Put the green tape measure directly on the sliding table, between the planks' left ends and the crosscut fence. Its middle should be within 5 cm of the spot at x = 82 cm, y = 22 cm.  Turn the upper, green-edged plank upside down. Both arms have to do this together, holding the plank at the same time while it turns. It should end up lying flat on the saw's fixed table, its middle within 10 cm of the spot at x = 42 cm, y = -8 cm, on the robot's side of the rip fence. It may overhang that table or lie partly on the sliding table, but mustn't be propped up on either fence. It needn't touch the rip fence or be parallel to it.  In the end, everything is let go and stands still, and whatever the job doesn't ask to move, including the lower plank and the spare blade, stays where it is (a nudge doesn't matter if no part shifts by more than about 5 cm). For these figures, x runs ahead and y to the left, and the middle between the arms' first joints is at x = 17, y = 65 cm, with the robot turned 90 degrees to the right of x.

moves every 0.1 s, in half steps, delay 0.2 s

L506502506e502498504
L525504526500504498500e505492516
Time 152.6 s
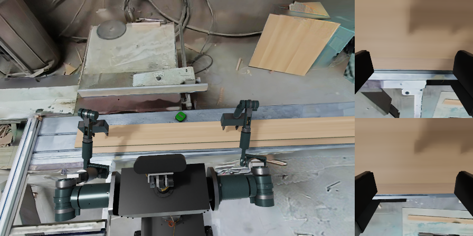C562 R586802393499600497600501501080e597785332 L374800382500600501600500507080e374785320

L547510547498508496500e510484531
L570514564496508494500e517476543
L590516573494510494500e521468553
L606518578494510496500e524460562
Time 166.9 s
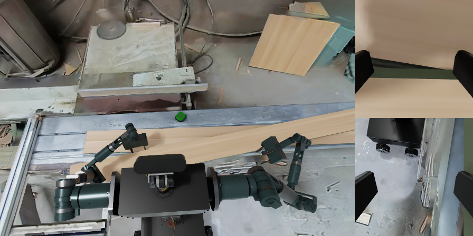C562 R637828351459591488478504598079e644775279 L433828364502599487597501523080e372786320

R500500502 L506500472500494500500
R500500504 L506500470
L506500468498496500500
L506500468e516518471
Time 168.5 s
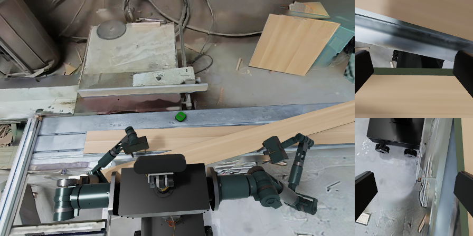C562 R637822350459590489478501597079e645775278 L436821357504599486596501529080e380790315

R502482500 L507478516
R500482500 L507478518
R500482500 L509478519
R500484500 L509478519
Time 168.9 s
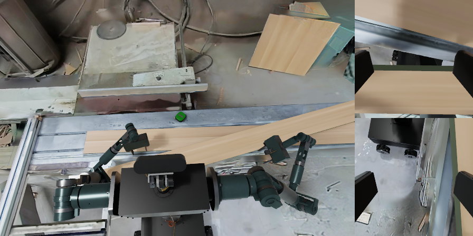C562 R637817350459590489478502597079e646774279 L437816361504599486596501529080e383788320

R500484500 L509478519
R502482500 L509478519
R502482500 L509478519
R500482502 L509478519
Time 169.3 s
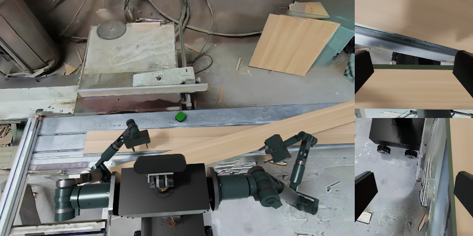C562 R637814349459590489478502597079e646774280 L439812364504599486596501529080e386786323

R500490502 L505486512
R500496500 L505490512
L507490514
R500498500 L507488514e495484522
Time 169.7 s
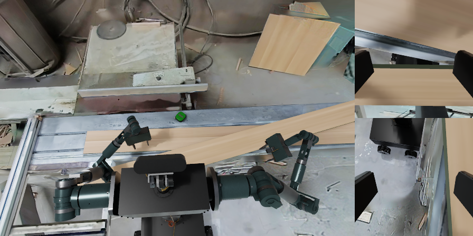C562 R637812350459591489478502597079e647774280 L440809367504599486596501529080e387783327

L505490512e491484521
R502498500 L503490512
L505490510
R500498500 L505492510
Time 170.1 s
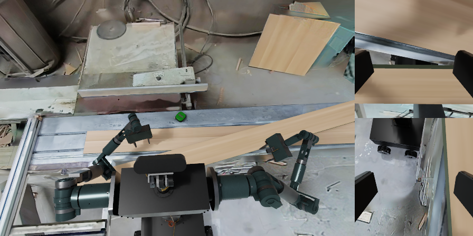C562 R637812350459591489478502597079e647774280 L442807369504599486596500529080e388781330

L504494508
L504494506e489488515
R500498500 L504494506e487486517
L500494508
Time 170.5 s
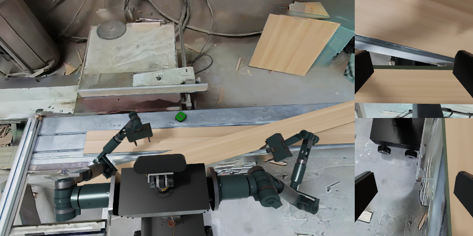C562 R637811350459591489478502597079e647773280 L444806371505599485596500529080e388779332

L502494506
L502496506
R500498500 L502496506
L502496504
